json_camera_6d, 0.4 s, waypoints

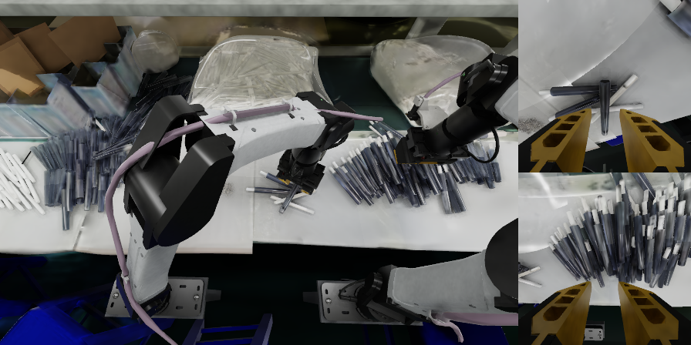R 351 -32 515, 1 33 94, 100 1 -2, 33. L 95 29 570, 1 49 87, 86 45 -26, 35. Camera 573, -1 -48 -88
{"right": {"position": [0.351, -0.032, 0.515], "rotation": [0.017, -0.944, 0.329, 1.000, 0.012, -0.016], "gripper": 0.033}, "left": {"position": [0.095, 0.029, 0.570], "rotation": [0.514, -0.751, 0.413, 0.857, 0.445, -0.258], "gripper": 0.035}}

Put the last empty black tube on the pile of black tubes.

{"right": {"position": [0.351, -0.031, 0.516], "rotation": [0.017, -0.944, 0.329, 1.000, 0.012, -0.016], "gripper": 0.033}, "left": {"position": [0.094, 0.044, 0.596], "rotation": [0.514, -0.748, 0.420, 0.858, 0.451, -0.247], "gripper": 0.036}}
